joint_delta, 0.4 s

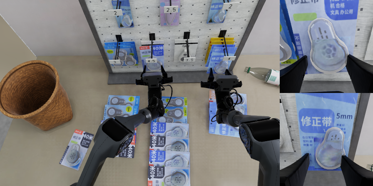R joints 15 131 -61 13 -60 -5, 553 -222 133, 100 2 -7, 2 -100 -1, 56. L joints -36 140 -89 -51 -57 35, 572 65 131, 100 9 -2, 9 -100 2, 69. Camera 4 -2 927, 48 13 -87, 8 -99 -11

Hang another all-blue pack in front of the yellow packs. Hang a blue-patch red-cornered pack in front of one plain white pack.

R499504500496498498459 L500507497500502506459
